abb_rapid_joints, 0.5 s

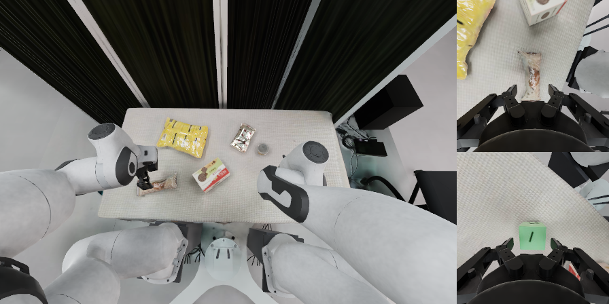R joints -6 -19 19 -175 19 158 90, 297 -209 97, 3 2 -100, -64 77 0, 85. L joints 13 -22 9 -174 7 142 43, 241 343 103, -16 -5 -99, -94 -31 17, 72. Camera 96 4 849, 37 2 -93, 9 -100 1
T_ROB_R: MoveAbsJ [-6.0,-18.6,19.2,-174.9,18.8,158.0,90.3], vmax, fine, tool0;
T_ROB_R: g_MoveTo 84.9;
T_ROB_L: MoveAbsJ [13.5,-22.0,9.2,-173.5,6.8,142.0,43.0], vmax, fine, tool0;
T_ROB_L: g_MoveTo 71.8;

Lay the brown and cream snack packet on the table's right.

T_ROB_R: MoveAbsJ [-6.6,-11.8,19.8,-174.5,18.5,164.4,89.7], vmax, fine, tool0;
T_ROB_L: MoveAbsJ [11.5,-3.0,11.0,-174.6,4.5,161.6,46.1], vmax, fine, tool0;
T_ROB_L: g_MoveTo 72.0;
